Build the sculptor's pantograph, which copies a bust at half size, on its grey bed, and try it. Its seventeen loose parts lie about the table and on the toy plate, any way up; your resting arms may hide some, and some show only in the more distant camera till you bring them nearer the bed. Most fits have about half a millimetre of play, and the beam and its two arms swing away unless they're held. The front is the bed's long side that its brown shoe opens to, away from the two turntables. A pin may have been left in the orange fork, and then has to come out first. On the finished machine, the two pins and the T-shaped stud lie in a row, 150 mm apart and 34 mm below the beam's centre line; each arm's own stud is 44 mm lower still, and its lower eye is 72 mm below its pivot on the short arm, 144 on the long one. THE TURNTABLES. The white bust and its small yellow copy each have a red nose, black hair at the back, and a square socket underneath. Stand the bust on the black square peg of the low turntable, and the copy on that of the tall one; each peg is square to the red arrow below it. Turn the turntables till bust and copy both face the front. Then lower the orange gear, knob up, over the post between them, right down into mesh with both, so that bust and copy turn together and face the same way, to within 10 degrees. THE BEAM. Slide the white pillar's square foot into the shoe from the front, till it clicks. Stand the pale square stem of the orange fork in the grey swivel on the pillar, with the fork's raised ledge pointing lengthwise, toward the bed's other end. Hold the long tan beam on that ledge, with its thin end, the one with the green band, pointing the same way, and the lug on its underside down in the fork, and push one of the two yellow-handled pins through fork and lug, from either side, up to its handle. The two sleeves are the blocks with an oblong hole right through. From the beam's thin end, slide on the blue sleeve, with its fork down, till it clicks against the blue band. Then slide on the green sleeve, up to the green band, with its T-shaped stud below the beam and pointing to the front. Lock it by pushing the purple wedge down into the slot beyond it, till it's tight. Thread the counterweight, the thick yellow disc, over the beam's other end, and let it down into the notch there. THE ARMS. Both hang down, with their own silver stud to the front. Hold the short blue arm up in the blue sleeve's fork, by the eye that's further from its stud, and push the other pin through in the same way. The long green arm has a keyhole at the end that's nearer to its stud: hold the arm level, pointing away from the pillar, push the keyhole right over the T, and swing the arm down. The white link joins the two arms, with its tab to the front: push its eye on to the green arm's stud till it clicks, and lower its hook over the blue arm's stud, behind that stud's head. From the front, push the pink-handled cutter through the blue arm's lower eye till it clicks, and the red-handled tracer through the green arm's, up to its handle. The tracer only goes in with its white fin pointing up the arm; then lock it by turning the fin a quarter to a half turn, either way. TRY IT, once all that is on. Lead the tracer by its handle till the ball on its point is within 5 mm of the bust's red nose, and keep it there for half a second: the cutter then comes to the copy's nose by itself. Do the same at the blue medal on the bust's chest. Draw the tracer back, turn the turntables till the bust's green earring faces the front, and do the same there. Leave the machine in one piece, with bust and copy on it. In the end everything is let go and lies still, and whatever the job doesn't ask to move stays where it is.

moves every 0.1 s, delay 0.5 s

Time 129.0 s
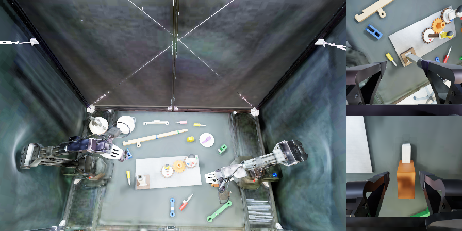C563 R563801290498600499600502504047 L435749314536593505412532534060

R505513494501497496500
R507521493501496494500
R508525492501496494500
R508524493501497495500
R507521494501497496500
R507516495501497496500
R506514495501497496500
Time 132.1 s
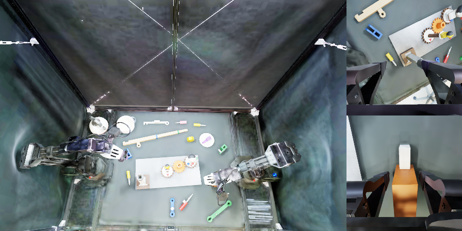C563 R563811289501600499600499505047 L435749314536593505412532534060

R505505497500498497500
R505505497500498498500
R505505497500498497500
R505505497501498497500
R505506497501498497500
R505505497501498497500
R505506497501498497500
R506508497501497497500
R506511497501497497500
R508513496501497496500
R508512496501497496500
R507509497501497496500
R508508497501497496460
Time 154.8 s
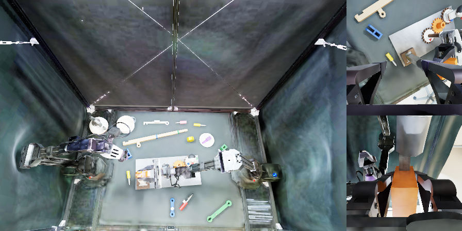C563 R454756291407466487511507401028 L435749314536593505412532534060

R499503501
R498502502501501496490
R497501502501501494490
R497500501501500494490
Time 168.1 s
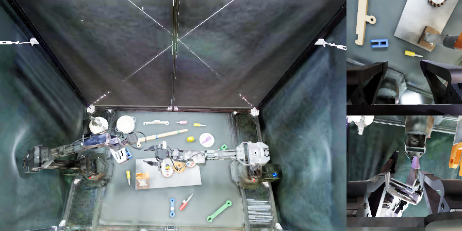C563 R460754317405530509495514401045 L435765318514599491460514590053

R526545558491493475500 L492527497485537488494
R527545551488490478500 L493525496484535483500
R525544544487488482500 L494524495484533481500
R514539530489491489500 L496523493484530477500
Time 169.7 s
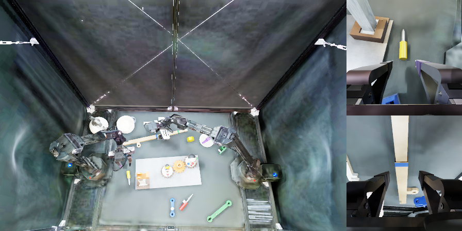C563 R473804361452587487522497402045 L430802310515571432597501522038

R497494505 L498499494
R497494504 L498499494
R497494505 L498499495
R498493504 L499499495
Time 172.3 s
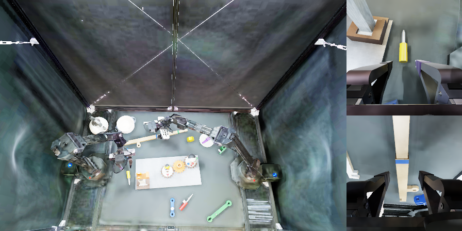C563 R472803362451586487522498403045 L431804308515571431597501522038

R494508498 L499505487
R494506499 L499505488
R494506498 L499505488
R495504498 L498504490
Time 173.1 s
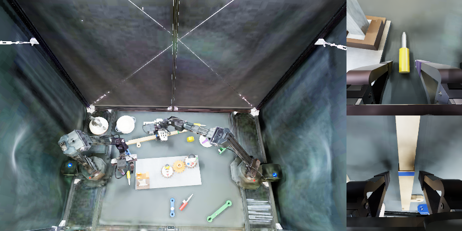C563 R469812362450586488521499402045 L433811301515570430598501521038

R499499499500500500469 L494501494499501501477
R500499499500500500477 L494501494499501501484
R500499499499500500477 L493501494499501502484
R501500499500500500477 L493501494499501502484
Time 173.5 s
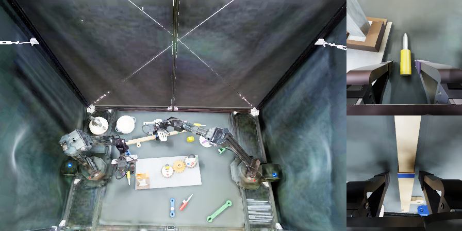C563 R468813362450586488521499402038 L434811301516569430598500522031

R501500498 L494501496
R500500497499500499490 L494501497500501502490
R500499496 L494502497
R500499497 L494502497
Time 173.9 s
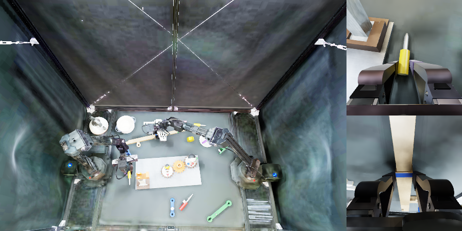C563 R468813362450586488521499402024 L434811301517569430597499523017

R500500498 L494502497
L494501497
R500500497 L493501497
R500500497 L494502497
L494502497
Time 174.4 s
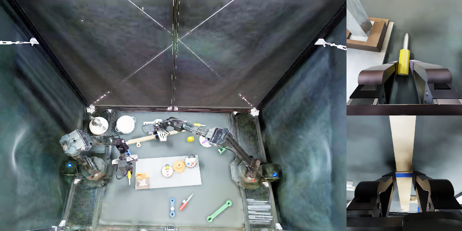C563 R468813362450586488521498402024 L434811301517569430597499523017

R500500498 L494502497
L494502497
L494502497
R500500498 L494501497
L494501497
L494502497
L494502497
R499500497 L493501497
L494501497
L494502497
L494502497
L494502497
R500489499 L487494499
R500477500 L480487500
R503463502 L480483501
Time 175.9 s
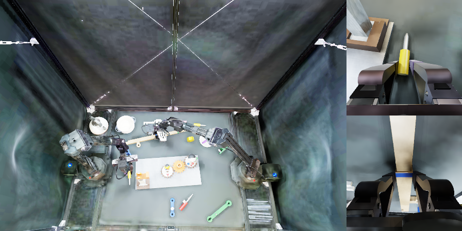C563 R468813362450586488521498402024 L434811301517569430597499523017

R505452502 L483482500
R516440505502500504490 L489488499
R528435505502501504490 L493494498
R536434504505502504490 L496497497
R540435504509503504490 L496498495
R537436498515503505490 L497498496
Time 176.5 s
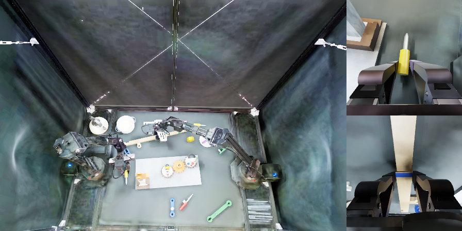C563 R470808360454587486522496403024 L429807302514571431598501521017

R533437491519503506490 L498498496
R527439480524502506490 L498498497
R522441471528501506490 L498498497
R515447466530501506490 L497498496
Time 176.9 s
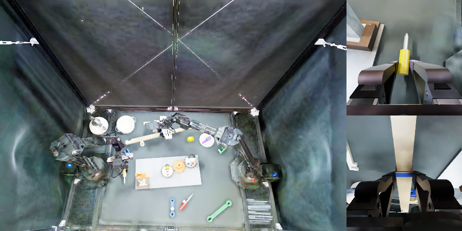C563 R480789358452587490523501403024 L428806303514571431598501520017

R511450468531501506490 L498498496
R506456469531501505490 L497498496
R502460470531501505490 L498498496
R499463466533501505490 L498498497
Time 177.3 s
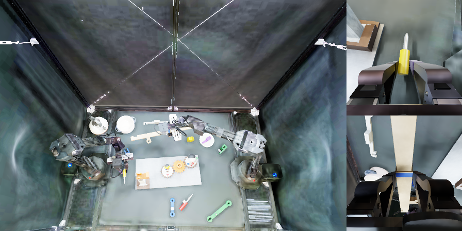C563 R491769352448584515518528406024 L428806302514571431598501520017

R496463463534501505490 L498498496
R492463457537501505490 L498498496
R489465453538502505490 L498498496
R484470450538502505490 L498498496
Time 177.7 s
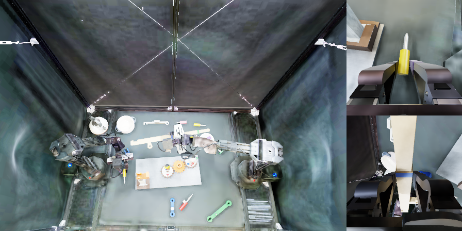C563 R493755340444573540514556418024 L428806302514571431598501520017

R480472447537502506490 L498498496
R479478447534503506490 L498498497
R478485446531503506490 L498498496
R482500456520502505490 L497498496
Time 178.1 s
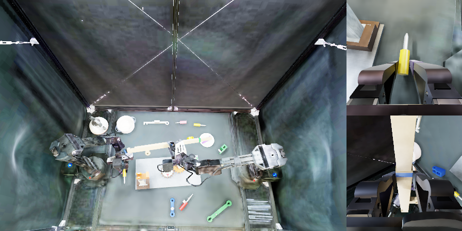C563 R491742323441544568508587451024 L428806302514571431598501520017

R486511465511501504490 L498498496
R492515483505501503490 L498498497
R495514496503501503490 L498498496
R497507502502501503490 L498498497
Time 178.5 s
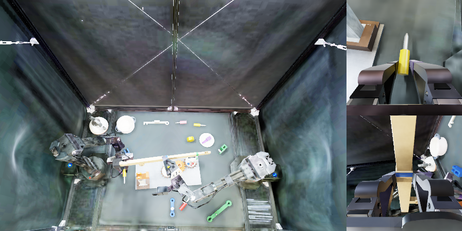C563 R484735303441511580504599489024 L428806302514571431598501520017

R498501504503501502490 L497498496
R499500504 L497498496
R499499504 L498498496
R499499504 L497498496
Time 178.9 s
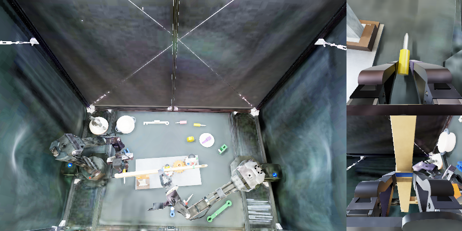C563 R481740294441504581502600496024 L428806302514571431598501520017

R499499504 L497498496
R499499504 L498498496
R499499504 L498498497
R498498504 L498498496
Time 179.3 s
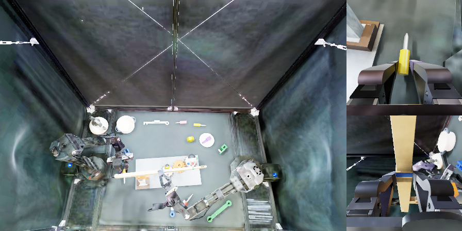C563 R481742293441503581501600497024 L428806302514571431598501520017

R499499504 L497498496
R499498504 L497498496
R499498504 L498498496
R499499504 L498498497
R499499504 L498498496
R499498504 L498498496
R498499504 L498498497
R499499503 L498498497
R499500502 L498498496
R500499503 L498498496
R499499503 L498498497
R499499503 L498498496
R500499503 L498498497
R499499503 L498498496
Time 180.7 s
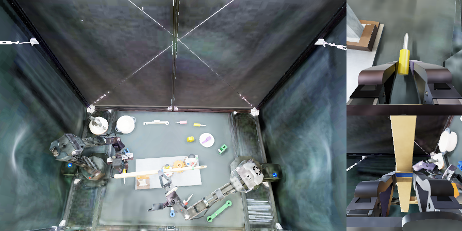C563 R481742293441502581500600498024 L428806302514571431598501520017

R500499502 L498498496
R500500502 L498498497
R500501504 L498498497
R501502504 L497498496
R501504504500500501490 L497498496
R502502504 L498498497
R501503504 L498498496
R501502504 L498498496
R500501504 L497498496
R499502504 L498498496
R499503504 L498498496
R500504503 L498498496
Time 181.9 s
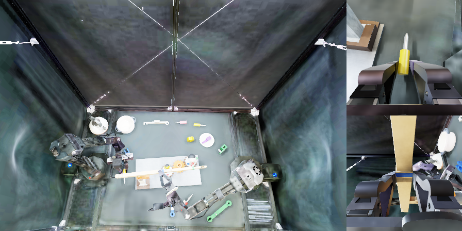C563 R481744294441502581500600498024 L428806302514571431598501520017

R499503504 L498498497
R499502503 L498498496
R499501503 L498498497
R499501504 L498498496
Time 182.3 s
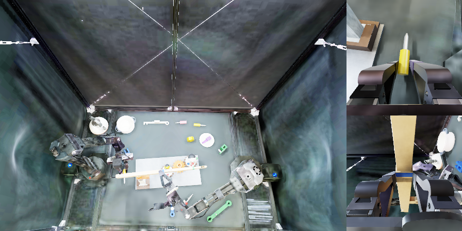C563 R482745294441502581499600498024 L428806302514571431598501520017

R499501504 L498498497
R499501503 L498498496
R499499504 L498498497
R499500503 L498498496
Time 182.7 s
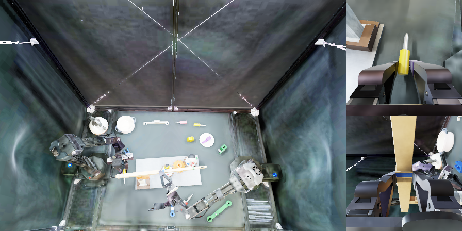C563 R482746294441501581499600498024 L428806302514571431598501520017

R500500503 L498498497
R500500503 L498498497
R500499503 L498498497
R500500503 L498498496
R500500502 L498498496
L499498497
L499497497
R500500503 L499498498
L499498498
R500499502 L499498498
L499499498
L499498498
R500499502 L499499498
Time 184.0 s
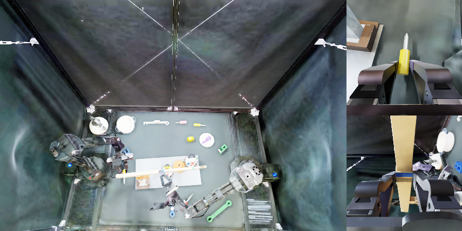C563 R482746294441501581499600498024 L427806302514570430598501520017

L500499498
L500499498
L499499498
L499499498
R500502502 L499499498
R500503501 L499499498
R500505501 L499500498
R500506500500500501490 L499499498
R500506501
R500506500
R501506500
R501505499
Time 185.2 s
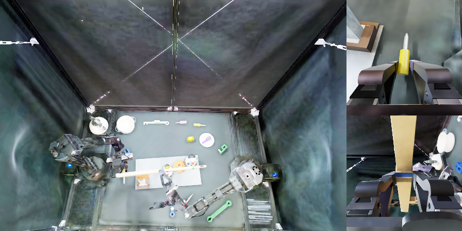C563 R482746295441501581499600498024 L427806302514570430598501521017

R501506500
R501507500
R501506500
R500507500
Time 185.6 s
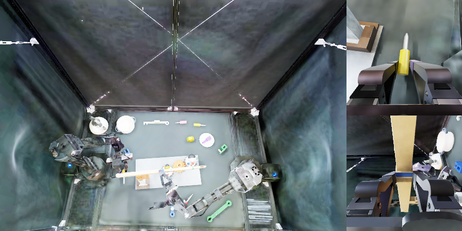C563 R481748295441501581498600498024 L427806302514570430598501521017

R501508499
R501508500
R501508500
R501508500
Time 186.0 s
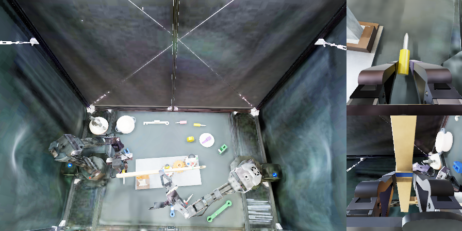C563 R481749295441501581498600498024 L427806302514570430598501521017

R501508500
R501508500
R501505500
R501503499
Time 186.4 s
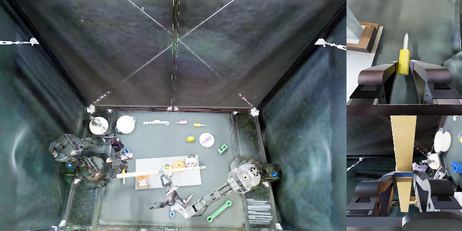C563 R481752295441501581498600498024 L427806302514570430598501521017

hold
hold
hold
hold
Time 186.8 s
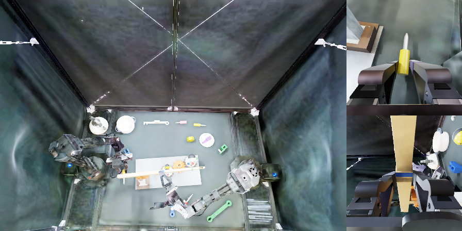C563 R481754295441501581498600498024 L427806302514570430598501521017

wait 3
R500501500 L502493507
R501502501 L504486514
R501503501 L514473525501500498490
L523465532
L532456536
L537450536501502498490
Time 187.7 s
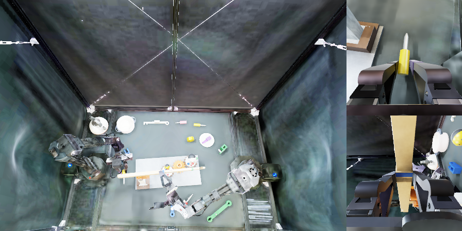C563 R482754295442501581498600498024 L427805302514569429598502521017

L540445532501503498490
L539443526501504498490
L536444517501505499490
L535445508501506499490
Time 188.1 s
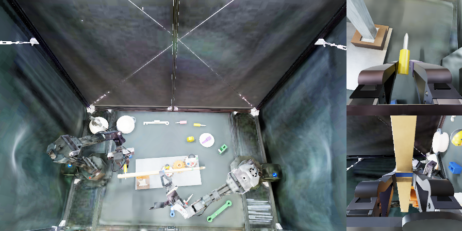C563 R482755295441500581498600498024 L433795311515569429597502523017

L529455495502505498490
L523464484501504498490
L516479480501503498490
L511486480502502497490
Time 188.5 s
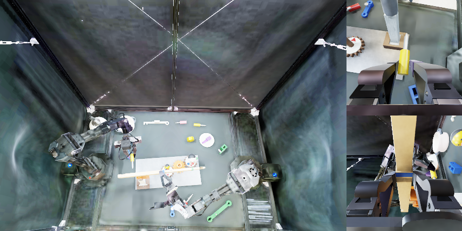C563 R482755295441500581498600498024 L444778320514569429598502522017

L507491488502502496490
L505493494502501496490
L504495497
L503495498
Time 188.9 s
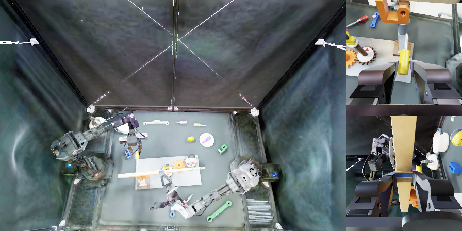C563 R482755295441500581498600498024 L452765317510569429598504517017

L503495498
L503496498
L503496498
L503496497
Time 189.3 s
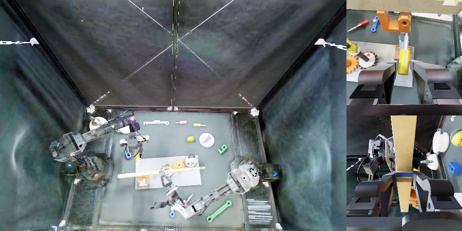C563 R482755295441500581498600498024 L453764315510570430599502517017

L503496498
L503496497
L503496497
L502496497
L502496497
L503496497
L503496498
L503497497
L503496498
L503496497
L503496498
L503497497
L503497497
L503496497
L503496497
L502496497
L503496497
L503496496
R500500500 L502496495501500500490
L502496493
L502497493
L503497493
L503497493
L502497494
L502496495
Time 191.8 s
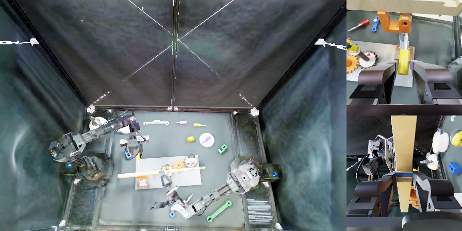C563 R482755295442500581498600498024 L453764315510570430598503517017

L502496496
L502497497
L502496497
L503497497
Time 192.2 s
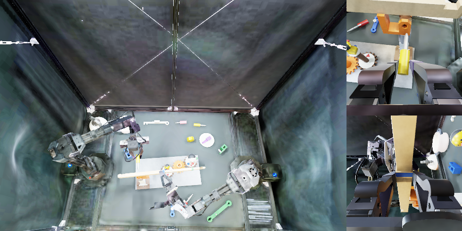C563 R482755295442500581498600498024 L453764313510571430598503517017

L502497497
L502497497
L502497497
L502497497
L502497497
L503497497
L502497497
L502497497
L502497498
L502497498
L502497499
L502497498
L502497498
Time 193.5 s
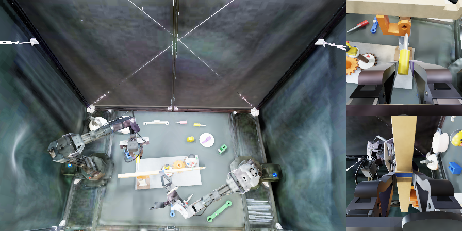C563 R482755295441500581498600498024 L453763312510571430598503517017

L502497498
L502498499
L502497498
L502497499
L501498499
L501498500
L501498500
R500498500 L502498498501499499490
R500498501 L503497497
L503498496502499499490
R500498501 L502498495
R500498501 L501499494
R500498500 L501500494
L501500495
L501500495
R500498501 L501499494
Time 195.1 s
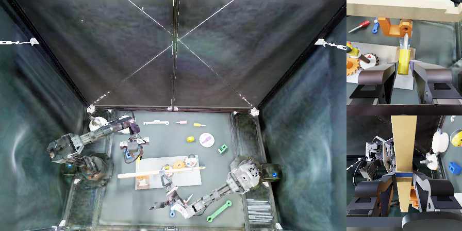C563 R482755295441500581498600498024 L454763311511572432598502518017

L501499493
L501499492
L502499491
R501498501 L502499489
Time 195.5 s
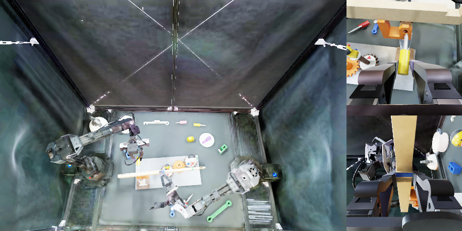C563 R482755295441500581498600498024 L454763310512572432598502518017

R501498501 L502499489
R500499502 L501498486
R500499502 L502499485
R500499502 L501499485498503500490
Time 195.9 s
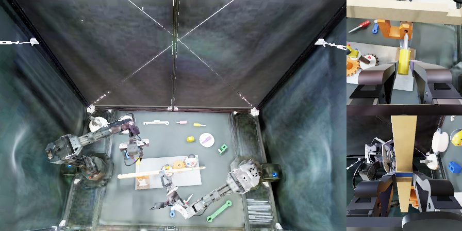C563 R482755295441501581498600498024 L454763310512573433598501519017

R500499502 L500499485497504501490
R500499502 L500498486498504501490
R500498502 L501498485497504500490
R500499502 L501498486498505500490
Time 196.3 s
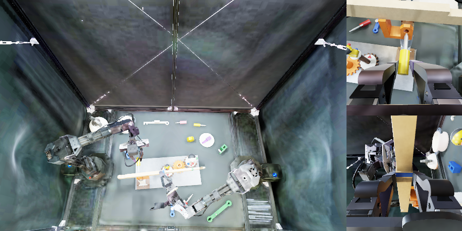C563 R482755295441500581498600498024 L454763309513573434598501521017

R501500502 L501498485498505500490
L501498486498505500490
L501498486498504500490
R500499502 L501499486498504500490
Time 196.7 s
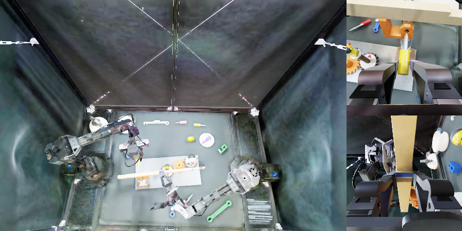C563 R482755295441500581498600498024 L454763309513574434598502522017

L501498486498505500490
R501499502 L501498486498505500490
R501500502 L501498486498504500490
L501498486498505500490
R500499502 L501498486498505500490
L501498486498504500490
R500500502 L501498486498504500490
R500499502 L501499486498504500490
L501498486498505500490
L501499486498505500490
R500499502 L501498486498505500490
R500500502 L501498489497504500490
R499501502 L500498492497504500490
L501498495497504500490
L501498498497504500490
L502497497497503499490
L502496500497502499490
L503496503498502498490
L503496503
L504496505
L504496507499500499490
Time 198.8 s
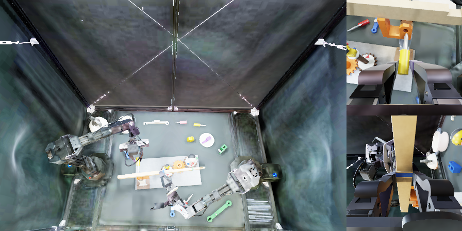C563 R482755295441500581498600498024 L454763309511572432598504520017

L504496507
L504497505
R500501498 L504497503
R499500498 L504497503
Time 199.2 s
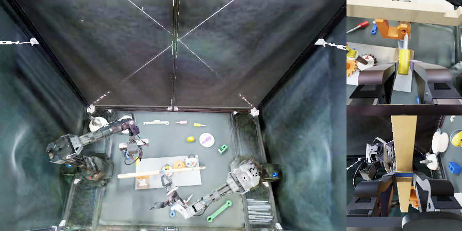C563 R482755295441501581498600498024 L453763310511571430598504519017

R499500498 L505498503
R499500498 L504497504
R500501498 L504497504
R499500498 L505497503
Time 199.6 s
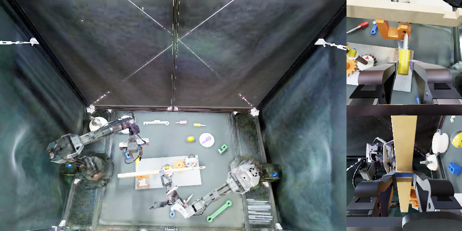C563 R482755296442501581498600498024 L453762311511570430598504519017

L504498503
R500500497 L504498503
R499500498 L505497503
R500501498 L504498503
R500501498 L504498503
R500499498 L504498503
R500501498 L504498503
R499500498 L504498503
R500501498 L504498503
R500499498 L502499503
R499500498 L502499503
R500501498 L502500503
R499500498 L502499502
R500499498 L502499502
R500501497 L501499502
R499500498 L502500502
